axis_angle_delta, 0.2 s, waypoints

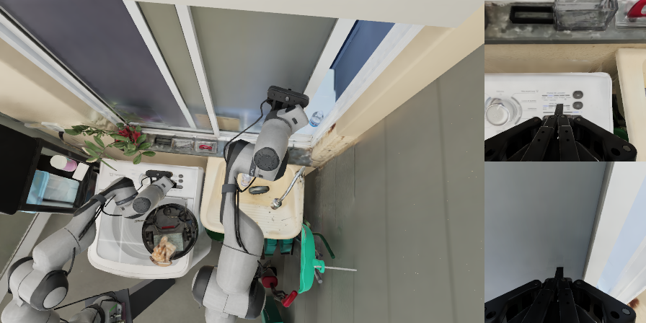R 654 -728 666, 72 -47 -50, -54 -84 1, 0. L 572 -135 120, 42 -15 -89, -33 -94 0, 0. Camera 261 -467 1496, 22 -5 -97, -23 -97 0

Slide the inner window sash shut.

right position: 3.2 -5.6 -0.1; rotation: -0.49 -0.83 0.28 4.9
left position: 0.0 0.0 0.0; rotation: 0.65 0.26 0.72 0.1; gripper: 0.0
